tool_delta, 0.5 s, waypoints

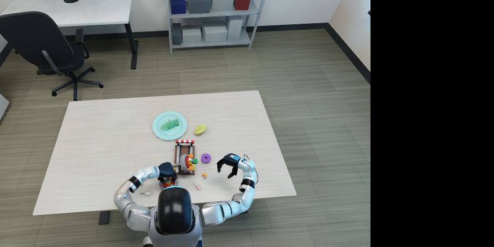R 198 1065 398, -48 57 -67, -81 1 59, 46, tips -56 54 113, -54 109 120, -62 49 36. L -109 1145 386, 0 99 -16, 99 2 14, 35, tips 3 60 124, 3 104 131, 42 42 54. Camera 1215, -1 83 56, 100 1 0

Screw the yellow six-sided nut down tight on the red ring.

R501500501500500500503t500501500i500499500 L496495507508497542486i500500500
